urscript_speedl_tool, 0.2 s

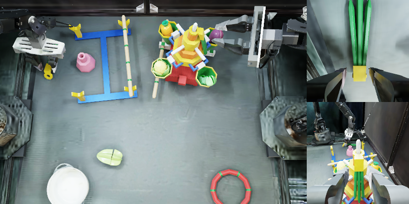R 169 649 355, -93 31 19, 20 0 98, 29. L -354 881 353, -4 96 -26, 99 0 -12, 37. Camera 908, 0 97 26, 100 0 0

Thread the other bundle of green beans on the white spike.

speedl(in_tool([0.004, -0.002, -0.001, 0.00, 0.00, 0.00]), a=5) # right
rq_move(137) # right
speedl(in_tool([-0.005, 0.003, 0.001, 0.00, -0.02, 0.05]), a=5) # left
rq_move(104) # left
